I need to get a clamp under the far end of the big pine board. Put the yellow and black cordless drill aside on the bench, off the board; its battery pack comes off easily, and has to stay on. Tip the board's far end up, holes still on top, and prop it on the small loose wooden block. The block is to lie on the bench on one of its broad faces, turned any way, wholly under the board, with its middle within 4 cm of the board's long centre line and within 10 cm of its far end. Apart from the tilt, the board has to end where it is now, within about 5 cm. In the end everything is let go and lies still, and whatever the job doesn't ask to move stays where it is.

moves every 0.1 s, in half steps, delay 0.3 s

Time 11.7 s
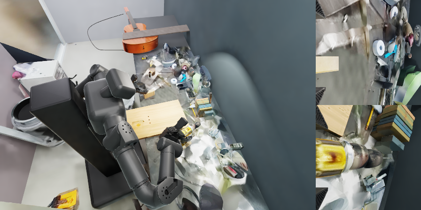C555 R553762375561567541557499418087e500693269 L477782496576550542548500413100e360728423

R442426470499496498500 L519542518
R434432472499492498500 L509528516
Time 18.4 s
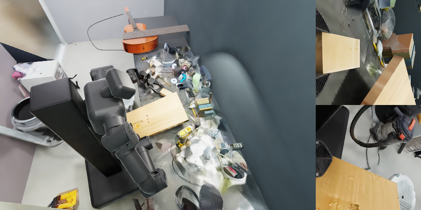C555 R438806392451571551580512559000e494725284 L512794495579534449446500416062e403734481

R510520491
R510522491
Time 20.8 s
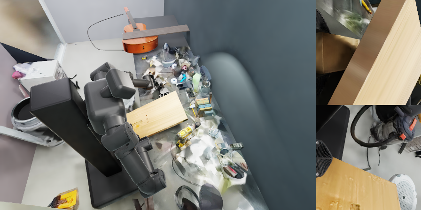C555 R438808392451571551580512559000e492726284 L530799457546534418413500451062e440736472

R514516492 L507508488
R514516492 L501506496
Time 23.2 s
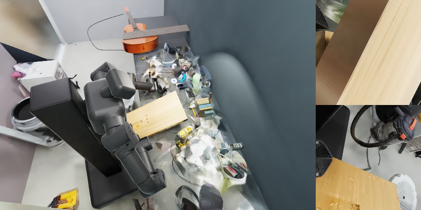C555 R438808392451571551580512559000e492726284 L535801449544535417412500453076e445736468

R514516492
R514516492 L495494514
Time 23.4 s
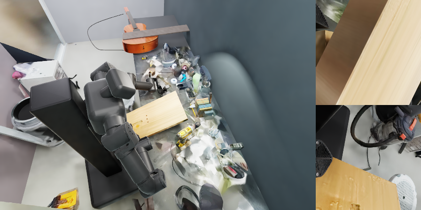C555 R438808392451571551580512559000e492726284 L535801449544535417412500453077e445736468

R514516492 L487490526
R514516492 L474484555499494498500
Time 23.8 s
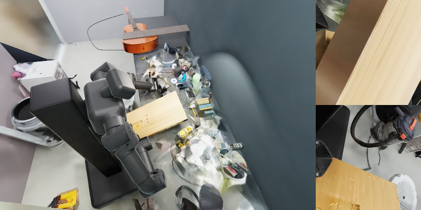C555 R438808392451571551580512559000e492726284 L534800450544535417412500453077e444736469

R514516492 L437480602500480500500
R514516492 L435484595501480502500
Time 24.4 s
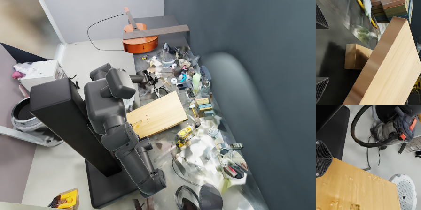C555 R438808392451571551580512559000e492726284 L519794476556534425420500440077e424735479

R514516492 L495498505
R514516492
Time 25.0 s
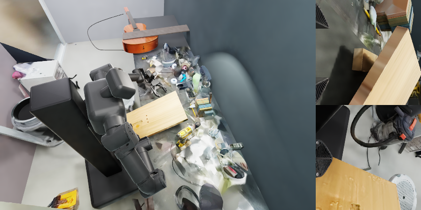C555 R438808392451571551580512559000e492726284 L514793483560535428423500436077e418734481

R514516492
R512512492
R512510492
R512504492
R510500491
R510496491
R512494492
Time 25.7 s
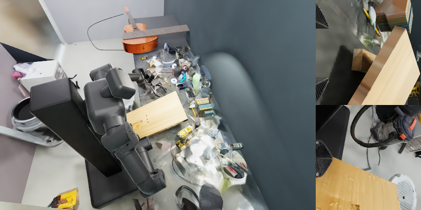C555 R438808392451571551580512559000e492726284 L514793483560534428423500436077e418734481

R512492492
R512494492
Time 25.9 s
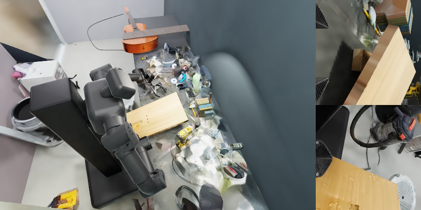C555 R437806392452571551580512559000e492726284 L514793483560534428423500436077e418734481

R514496492
R514498492
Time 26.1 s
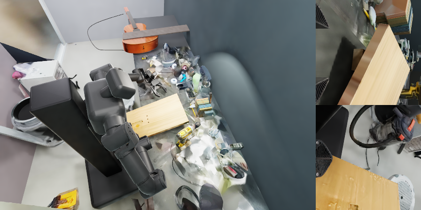C555 R437804392451571551580512559000e492725283 L514793483560534428423500436077e418734481

R514500492
R514504492
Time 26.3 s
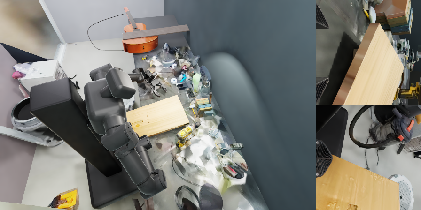C555 R437802391451571551580512559000e493725283 L514793483560534428423500436077e418734481

R513506494
R511506495
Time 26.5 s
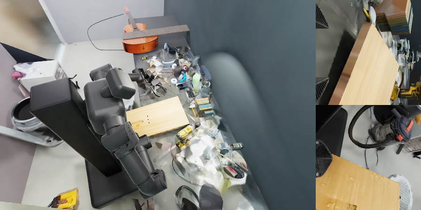C555 R437801392451571551580512559000e493724283 L514793483560534428423500436077e418734481

R510504499
R507502502
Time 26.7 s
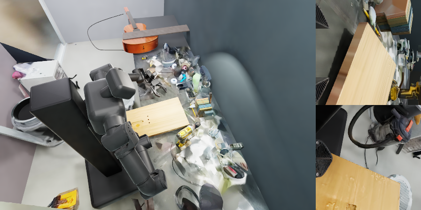C555 R437800392451571551580512559000e493724282 L514793483560534428423500436077e418734481

R505498505
R505494505
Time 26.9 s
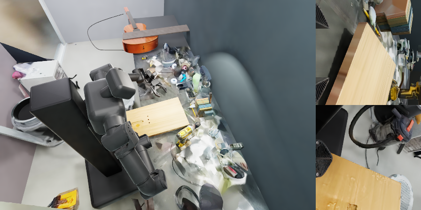C555 R437800391452571551580512559000e493724282 L514793483560534428423500436077e418734481

R505488505
R504482505
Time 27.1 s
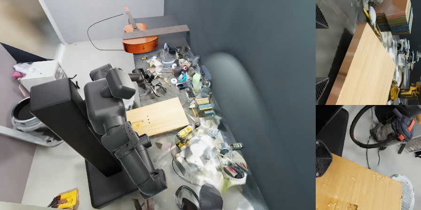C555 R437800391452572550580512559000e493724283 L514793483560534428423500436077e418734481

R505472503
R508464500
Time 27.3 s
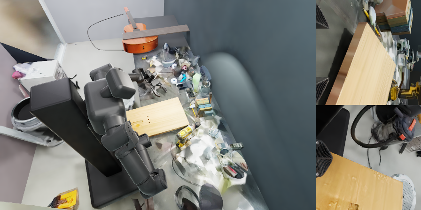C555 R438799391453573550580512558000e493725283 L514793483560534428423500436077e418734481

R515452496500500500540
R520446490500500500540
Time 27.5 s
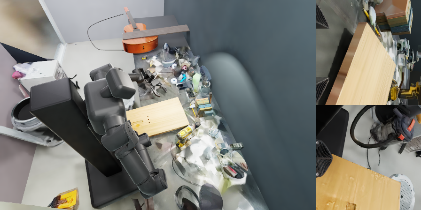C555 R437797391453573550580512558000e493724283 L514793483560534428423500436077e418734481

R525446485501500498540e498470471
R524450481501500498533e497466468
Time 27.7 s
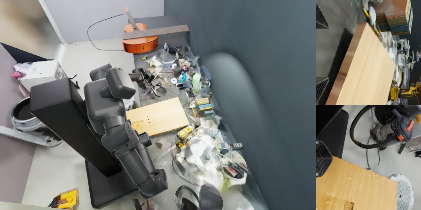C555 R438793390452573550580513558004e494723282 L514793483560534428423500436077e418734481

R519464485502502499522
R514476490500500500512
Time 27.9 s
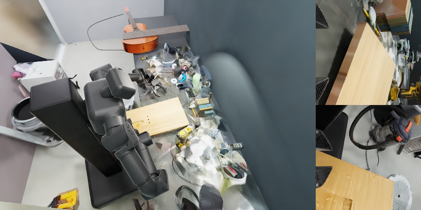C555 R440788389452573549580513559032e495720280 L514793483560534428423500436077e418734481

R509486495
R507494502
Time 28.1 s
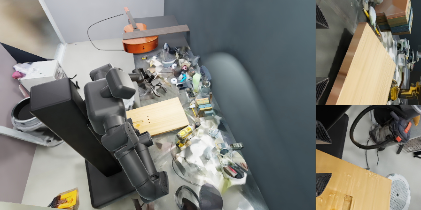C555 R442784387453573550580512558051e494717277 L514793483560534428423500436077e418734481

hold
hold
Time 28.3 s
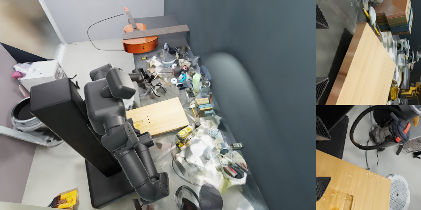C555 R442782386452573549580513558059e494715276 L514793483560534428423500436077e418734481

hold
hold
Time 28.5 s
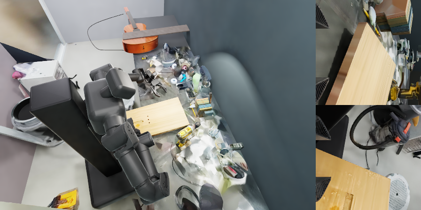C555 R443781386452573550580513559059e495715276 L514793483560534428423500436077e418734481

hold
hold
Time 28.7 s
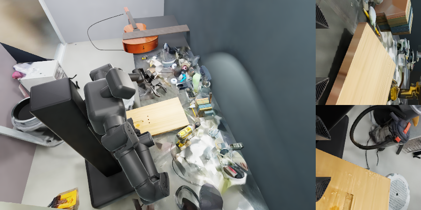C555 R443781386452573550580513559059e495715276 L514793483560534428423500436077e418734481

hold
hold
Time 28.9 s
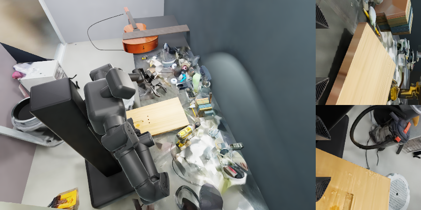C555 R443781386452573550580513559059e495715276 L514793483560534428423500436077e418734481

hold
hold
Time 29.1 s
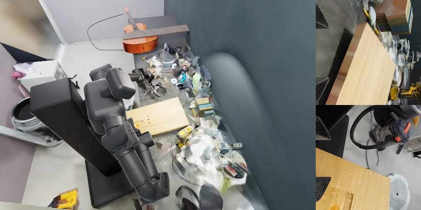C555 R443781386452573550580513558059e495715276 L514793483560534428423500436077e418734481

hold
hold
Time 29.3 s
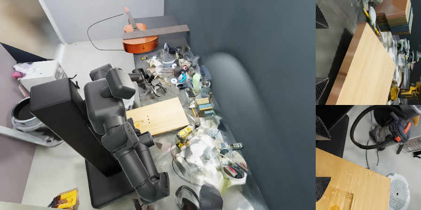C555 R443781386452573550580513558059e495715276 L514793483560534428423500436077e418734481

hold
hold
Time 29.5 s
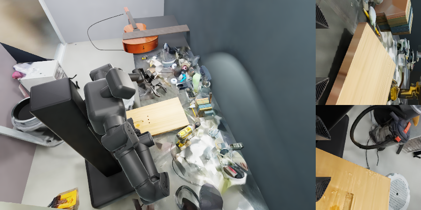C555 R443781386452573550580513558059e495715276 L514793483560534428423500436077e418734481

done
